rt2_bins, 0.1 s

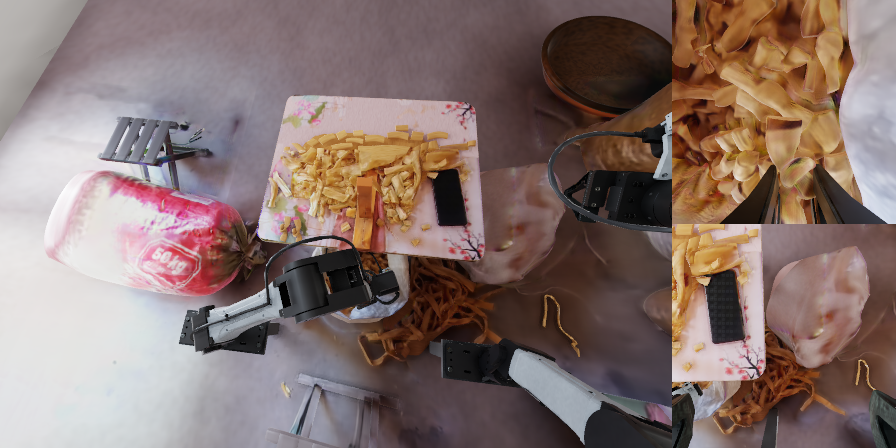R 271 -356 323, 49 -1 -87, -1 -100 1, 98. L 162 -15 -214, 17 -2 -99, -87 -48 -14, 21. Camera 55 5 731, 32 9 -94, 11 -99 -5

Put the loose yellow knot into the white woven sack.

0 128 128 128 128 128 128 0 129 127 126 128 128 129 210
